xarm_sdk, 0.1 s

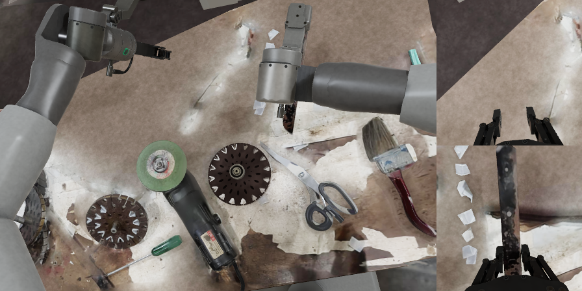R 485 -89 80, 32 -12 -94, -34 -94 1, 25. L 623 187 122, 33 -18 -93, -47 -88 0, 36. Camera 158 -47 850, 29 17 -94, -16 -96 -22
right.set_servo_cartesian([485.3, -89.3, 79.8, 179.7, -20.2, -20.0])
right.set_gripper_position(297)
left.set_servo_cartesian([623.0, 186.5, 121.9, -179.9, -22.2, -28.0])
left.set_gripper_position(418)

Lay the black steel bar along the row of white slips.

right.set_servo_cartesian([492.0, -84.2, 76.4, 179.7, -20.2, -20.0])
right.set_gripper_position(0)
left.set_servo_cartesian([623.1, 186.6, 121.9, -179.8, -22.2, -28.0])
left.set_gripper_position(431)
